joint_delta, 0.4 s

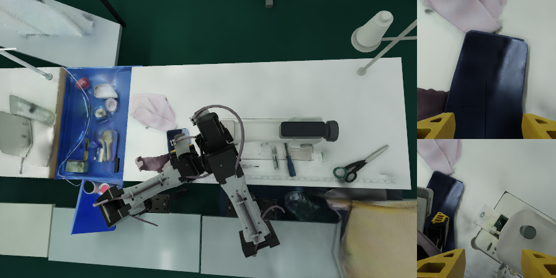R joints 24 78 94 -76 -6 -6, 273 -87 306, 41 31 -86, 54 -84 -5, 36. L joints -59 96 66 -66 -39 -80, 231 52 121, 51 39 -76, 38 -90 -20, 43. Camera 137 -209 1151, 13 15 -98, 3 -99 -14

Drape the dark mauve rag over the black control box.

R500500500500500500499 L489549517486507449501
